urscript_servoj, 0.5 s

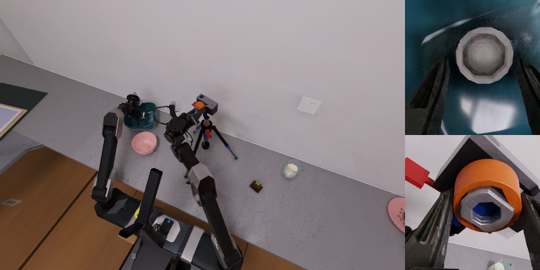R joints 57 131 -134 -19 -71 -57, 430 4 439, 97 -24 3, -20 -75 62, 51. L joints 17 145 -120 30 -1 1, 548 496 26, 48 12 -87, 24 -97 0, 55. Camera -161 -277 1152, 54 24 -81, 41 -91 0
servoj([0.9977, 2.2829, -2.3447, -0.3242, -1.2376, -1.0034]) # right
rq_move(108) # right
servoj([0.3035, 2.5341, -2.0972, 0.5283, -0.0253, 0.0244]) # left
rq_move(97) # left

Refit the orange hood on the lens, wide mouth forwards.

servoj([1.0012, 2.2848, -2.3424, -0.3447, -1.2388, -1.4267]) # right
rq_move(228) # right
servoj([0.3075, 2.4178, -2.1341, 0.5880, -0.0241, 0.0203]) # left
rq_move(92) # left
